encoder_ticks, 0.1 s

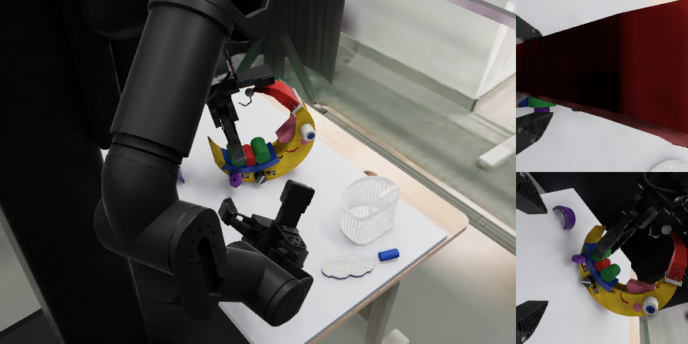R joints 43 -22 4 -91 -16 -12 54, 136 -119 100, 36 86 -37, 73 -51 -46, 107. L joints 2 24 -39 -115 76 69 65, 225 57 90, 22 -10 -97, -40 -92 0, 73. Camera -320 -720 898, 45 58 -68, 79 -61 0
2535,1795,2096,1010,1863,1913,2657,107,2073,2326,1608,743,2909,2831,2785,73

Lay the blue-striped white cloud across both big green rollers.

2535,1795,2096,1010,1863,1913,2657,108,2073,2327,1608,743,2909,2831,2785,74
